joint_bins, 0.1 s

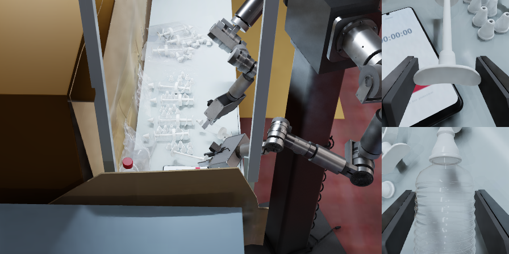R joints 142 -107 -146 -80 6 115 115, 403 -22 54, 46 -18 -87, -78 -54 -30, 38. L joints 80 94 -61 -104 -15 63 15, 474 143 55, 57 -56 -60, -70 -71 -1, 39. Camera 938 1455 1548, -22 -69 -69, -95 30 0

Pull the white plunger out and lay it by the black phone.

126 128 126 129 127 126 129 0 128 128 128 131 128 125 128 0
